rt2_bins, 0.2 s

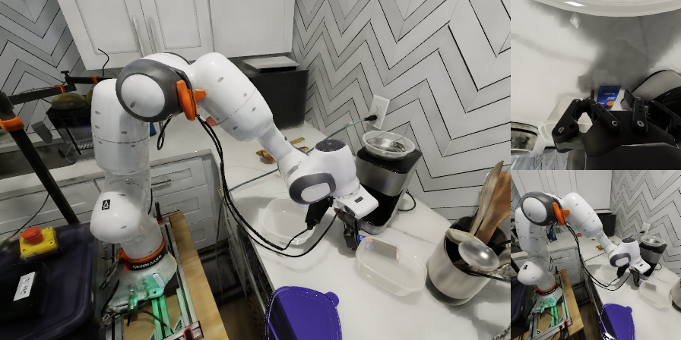R 579 -293 11, 29 -23 -93, 76 65 8, 70. Camera 107 -560 593, 36 73 -58, 89 -46 -2

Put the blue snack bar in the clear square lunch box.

0 128 128 128 128 128 128 50
